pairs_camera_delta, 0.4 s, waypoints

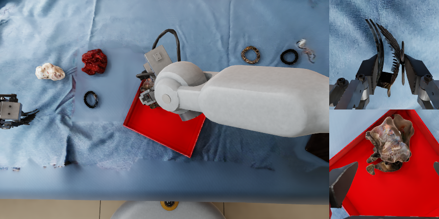R -12 -63 773, -14 -7 99, 86 -50 8, 95. L -451 27 816, 12 19 97, -2 98 -19, 36. Camera 856, -2 -19 -98

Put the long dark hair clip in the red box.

R: position x=+61 y=-27 z=+9 rotation rx=-1.4 ry=+1.4 rz=-0.9 grip=-15 | L: position x=+77 y=+0 z=-6 rotation rx=+0.7 ry=+2.2 rz=+16.1 grip=-24
